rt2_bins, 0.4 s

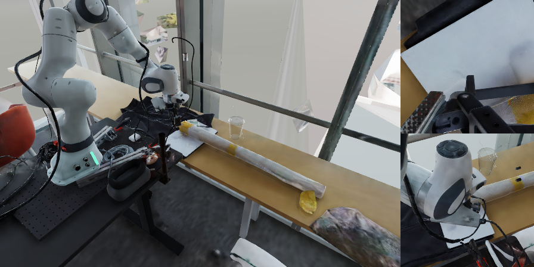R 470 -108 133, 2 -3 -100, 49 87 -2, 58. Camera -316 -898 906, 63 49 -60, 61 -79 0

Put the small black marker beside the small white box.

0 105 156 141 125 129 65 117
